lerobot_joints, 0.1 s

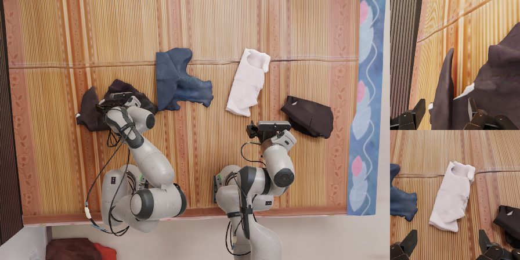R joints -3 -63 -9 -163 -6 127 -6, 346 -350 386, 45 -2 -89, 0 -100 2, 89. L joints 86 -40 -100 -159 39 159 -54, 398 404 110, 17 77 -61, 9 -63 -77, 66. Camera 460 -15 1603, -12 -4 -99, 1 -100 4
{"right_j1.pos": -2.6, "right_j2.pos": -63.3, "right_j3.pos": -8.6, "right_j4.pos": -163.4, "right_j5.pos": -6.4, "right_j6.pos": 127.1, "right_j7.pos": -6.5, "right_grip.pos": 100, "left_j1.pos": 86.4, "left_j2.pos": -39.8, "left_j3.pos": -99.6, "left_j4.pos": -158.5, "left_j5.pos": 38.9, "left_j6.pos": 159.0, "left_j7.pos": -53.6, "left_grip.pos": 74}

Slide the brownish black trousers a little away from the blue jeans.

{"right_j1.pos": -2.6, "right_j2.pos": -63.3, "right_j3.pos": -8.6, "right_j4.pos": -163.4, "right_j5.pos": -6.4, "right_j6.pos": 127.1, "right_j7.pos": -6.5, "right_grip.pos": 100, "left_j1.pos": 90.0, "left_j2.pos": -43.7, "left_j3.pos": -104.3, "left_j4.pos": -156.0, "left_j5.pos": 38.5, "left_j6.pos": 158.2, "left_j7.pos": -55.7, "left_grip.pos": 74}
